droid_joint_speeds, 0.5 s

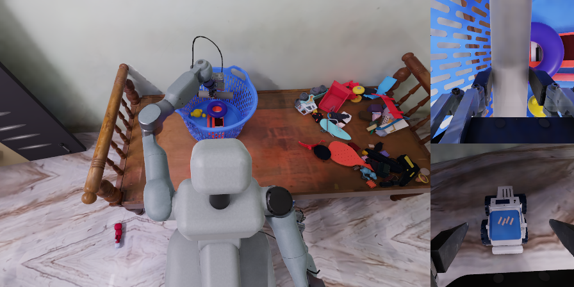R joints -131 76 48 95 37 25 -8, 95 -480 -210, 81 -28 -52, -34 -94 -1, 101. L joints -38 -80 62 -49 -16 30 69, 713 -29 176, 33 -23 -91, -93 11 -36, 42. Camera -196 26 1117, 51 -3 -86, -6 -100 0

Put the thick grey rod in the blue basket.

[0.06, -0.08, -0.12, -0.03, -0.01, 0.01, 0.19, 0.00, 0.03, -0.11, 0.04, 0.15, 0.01, 0.02, 0.00, 1.00]
